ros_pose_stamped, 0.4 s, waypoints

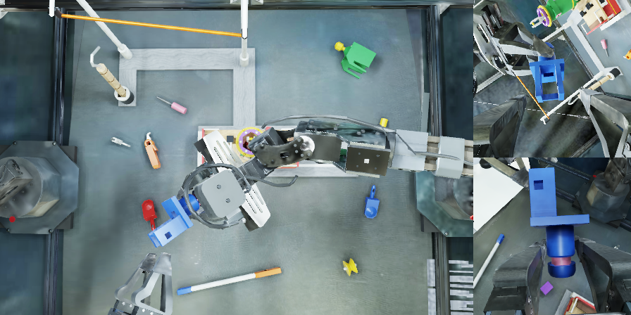R -27 89 258, -42 76 -49, 84 54 12, 30. L -107 130 295, 86 -34 -38, -17 52 -84, 57. Camera -3 4 857, 8 2 -100, 1 -100 -2
right_pose: {position: {x: -0.0269, y: 0.0894, z: 0.2581}, orientation: {x: -0.388, y: -0.770, z: -0.286, w: 0.418}}
right_gripper: {position: 0.0296}
left_pose: {position: {x: -0.1065, y: 0.1304, z: 0.2949}, orientation: {x: -0.308, y: 0.771, z: -0.382, w: 0.405}}
left_gripper: {position: 0.0566}

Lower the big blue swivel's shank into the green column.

right_pose: {position: {x: -0.0268, y: 0.0887, z: 0.2624}, orientation: {x: -0.382, y: -0.772, z: -0.288, w: 0.419}}
right_gripper: {position: 0.0000}
left_pose: {position: {x: -0.1020, y: 0.1344, z: 0.3017}, orientation: {x: -0.319, y: 0.768, z: -0.385, w: 0.401}}
left_gripper: {position: 0.0576}
